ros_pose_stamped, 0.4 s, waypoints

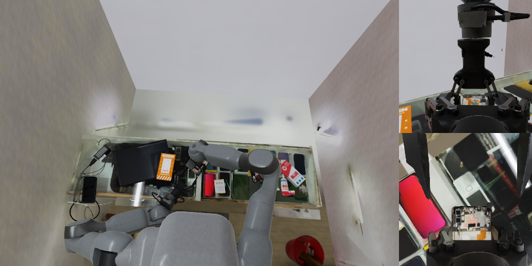R 452 -19 13, 0 0 -100, 50 86 0, 70. L 393 15 107, 85 -49 -18, -50 -87 0, 88. Camera 74 -36 1360, 42 1 -91, 6 -100 1
right_pose: {position: {x: 0.4516, y: -0.0187, z: 0.0128}, orientation: {x: 0.261, y: 0.965, z: -0.002, w: 0.001}}
right_gripper: {position: 0.0698}
left_pose: {position: {x: 0.3931, y: 0.0146, z: 0.1074}, orientation: {x: 0.743, y: -0.200, z: 0.617, w: 0.165}}
left_gripper: {position: 0.0881}

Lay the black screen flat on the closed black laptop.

right_pose: {position: {x: 0.4506, y: -0.0185, z: 0.0862}, orientation: {x: 0.256, y: 0.948, z: 0.049, w: -0.181}}
right_gripper: {position: 0.0550}
left_pose: {position: {x: 0.3931, y: 0.0145, z: 0.1074}, orientation: {x: 0.743, y: -0.200, z: 0.617, w: 0.165}}
left_gripper: {position: 0.0894}
